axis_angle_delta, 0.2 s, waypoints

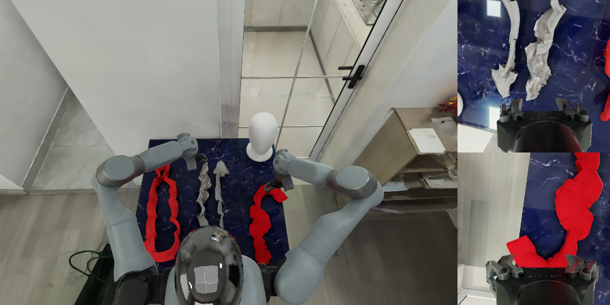R 452 -306 119, -2 0 -100, -12 99 0, 94. L 624 92 149, 26 -11 -96, -13 98 -14, 65. Camera -85 -33 1344, 55 -3 -84, -5 -100 0

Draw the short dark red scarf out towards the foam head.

right position: 1.5 -0.3 0.2; rotation: 0.05 -0.75 0.65 0.4; gripper: 9.4
left position: -0.1 0.1 0.7; rotation: -0.03 -0.21 0.98 1.0; gripper: 6.5
